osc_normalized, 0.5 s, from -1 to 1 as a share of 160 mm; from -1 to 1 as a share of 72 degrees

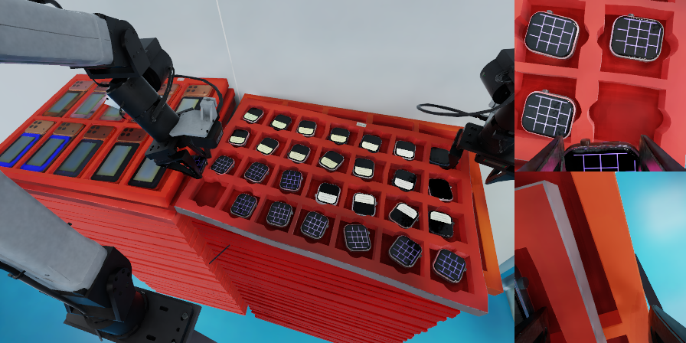R 419 -231 -27, 6 3 -100, -32 -95 -4, 65. L 266 279 81, 1 -38 -92, -100 -3 0, 49. Camera -19 30 465, 57 27 -77, 27 -95 -14

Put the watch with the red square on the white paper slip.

[-0.001, 0.001, -0.001, 0.000, -0.003, 0.000, -0.01, 0.550, 0.591, 0.278, -0.003, 0.004, -0.007, 0.22]
